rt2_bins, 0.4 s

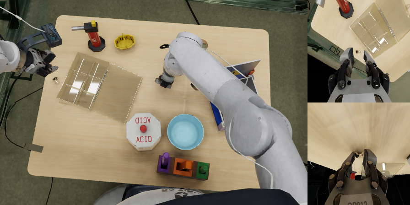R 520 46 13, 5 19 -98, -97 26 0, 25. L 498 404 120, 29 -37 -88, -79 -62 0, 27. Camera 125 50 1030, 29 2 -96, 8 -100 0

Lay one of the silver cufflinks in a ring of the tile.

0 120 120 185 127 120 96 255 128 128 128 128 128 128 199
